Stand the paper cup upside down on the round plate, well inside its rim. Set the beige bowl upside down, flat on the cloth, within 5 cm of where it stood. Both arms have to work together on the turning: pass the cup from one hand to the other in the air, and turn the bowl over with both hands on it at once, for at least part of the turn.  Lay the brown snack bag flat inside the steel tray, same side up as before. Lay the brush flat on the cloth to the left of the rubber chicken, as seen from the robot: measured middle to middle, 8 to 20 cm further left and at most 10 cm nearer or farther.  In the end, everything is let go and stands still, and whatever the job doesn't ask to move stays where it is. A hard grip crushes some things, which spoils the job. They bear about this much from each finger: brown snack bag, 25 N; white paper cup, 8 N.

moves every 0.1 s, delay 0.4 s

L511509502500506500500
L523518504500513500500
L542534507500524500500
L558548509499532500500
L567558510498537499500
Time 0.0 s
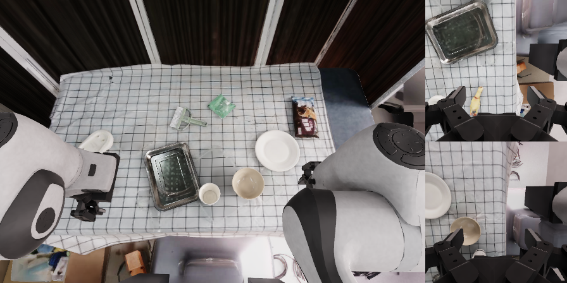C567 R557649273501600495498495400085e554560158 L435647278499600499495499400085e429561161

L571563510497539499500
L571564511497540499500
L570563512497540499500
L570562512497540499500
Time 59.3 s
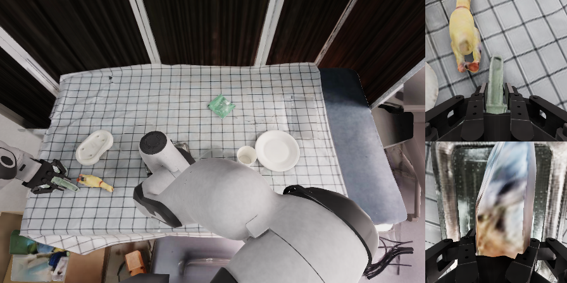C567 R459717306496600499595504531040e524577243 L360718300530594487459500409025e385576235

R501501499 L500502499
R501501499500500500540 L500502499500500499523
R501501499500500500540 L500502499500500499523
R501501499500500500540 L500502499500500499523
R500499498500500501531 L500501499500499500515
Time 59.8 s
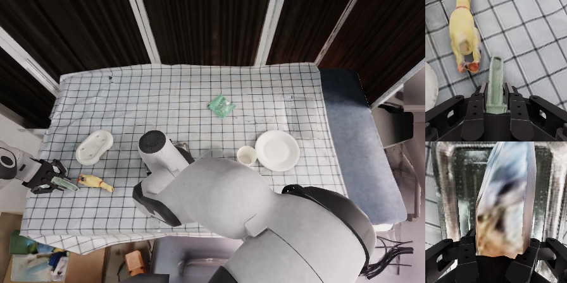C567 R459717306496600499595504531040e524578244 L360718300530594487459500409025e385576235

R498498498500500501518 L500486500
R497496499500500501506 L500472501
R503492501 L500451500
R509489503 L502432499
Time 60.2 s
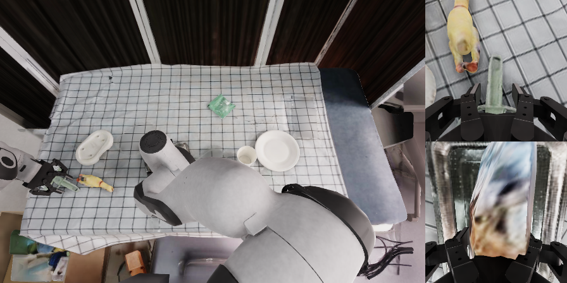C567 R460718307497600499595503531073e524578244 L360720300531594486459500409046e385577235

R520478506 L505427498
R530468509 L507430497
R531446508 L509450495
R530427502 L510470494
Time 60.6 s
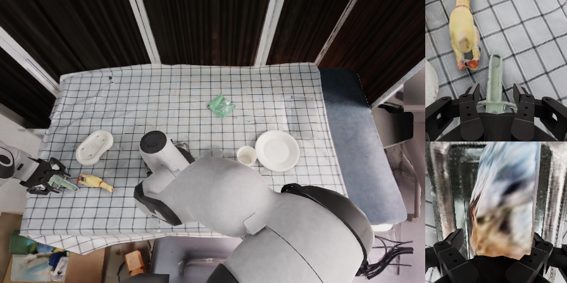C567 R460718307497600499595503531085e524578244 L358716300530594486459499409048e386576234

R523423494 L511486494502499497500
R518428488 L512494494501498497500
R513450483498498502500 L512495494501498497500
R510472482497498502500 L509494495
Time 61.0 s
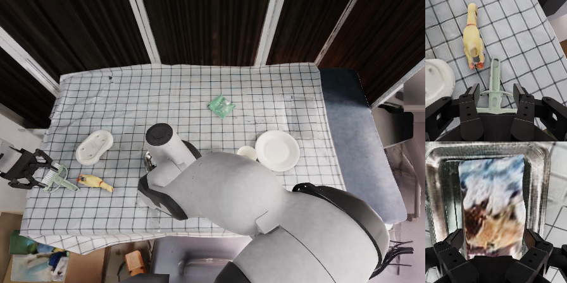C567 R465713312497600500595503530085e527576243 L357699301528595485458498409048e393569230

R509489483497499502500 L506493497
R509497484497499502500 L502492498
R508498486497499502500 L501493499
R507496488497499502500 L500496499
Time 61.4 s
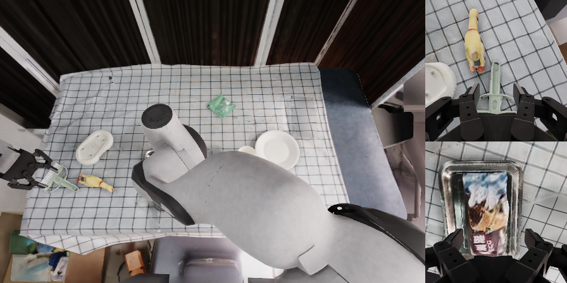C567 R468694314498600502595502530085e533568236 L359698301530594485459499409048e394568229

R506494491
R505492494
R503493495 L500503501
R501495497 L499503501
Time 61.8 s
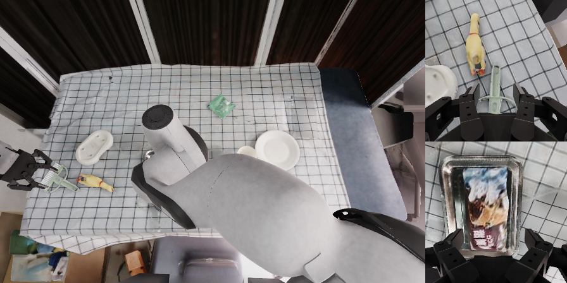C567 R469694312498600500595502531085e533567234 L360696300530594486460500408048e395566228

R500499498 L499502502
L499502502
R499503501 L499502502
R499503501 L499502502
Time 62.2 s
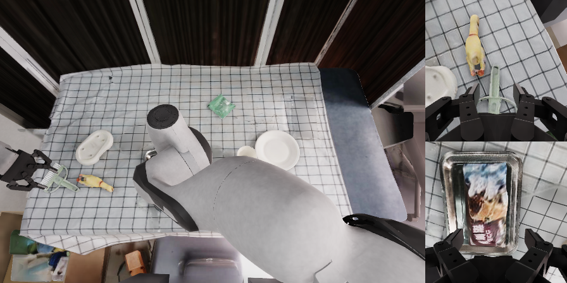C567 R470692310496600499595504531085e535565233 L360696299530594486460500408048e396566227

R499502502 L499502502
R498502502 L499502502
R498502502 L499502502
R498502502 L499502502
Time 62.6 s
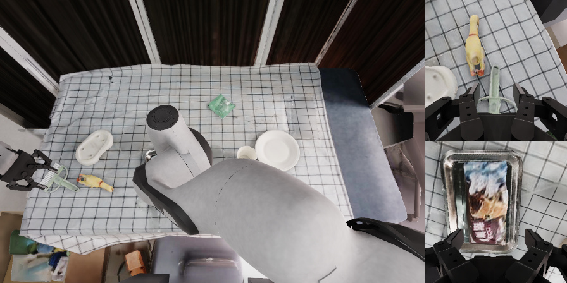C567 R470692309496600499595504532085e535565232 L360696299530594486460500408048e396566227

R498502502 L499502502
R498502502 L498501502
R498502502 L498500502
R498502502 L498500502
R498502502
R498502502
R498501503
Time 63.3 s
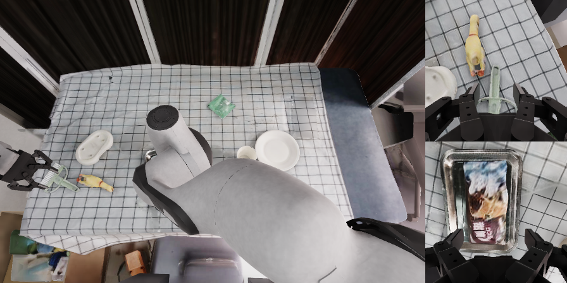C567 R471692309496600499595504532085e535565232 L360696300531594486460500408048e395566228

R498500502
hold
hold
hold
